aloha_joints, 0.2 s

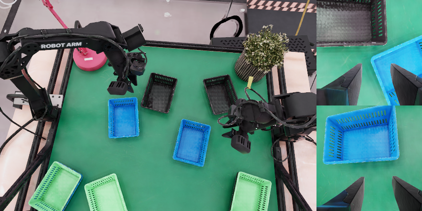R joints 8 57 39 -40 -2 24, -38 -208 122, -11 53 -84, 95 -20 -24, 30. L joints 29 99 74 -57 23 38, 99 127 123, -29 -32 -90, -95 23 23, 31. Camera -235 12 878, 34 2 -94, 8 -100 1
[0.503, 1.731, 1.300, -1.002, 0.405, 0.661, 0.39, 0.136, 0.996, 0.687, -0.699, -0.032, 0.415, 0.39]

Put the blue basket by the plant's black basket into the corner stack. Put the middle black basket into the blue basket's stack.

[0.546, 1.801, 1.375, -0.994, 0.429, 0.683, 0.40, 0.069, 1.043, 0.702, -0.668, -0.067, 0.356, 0.39]
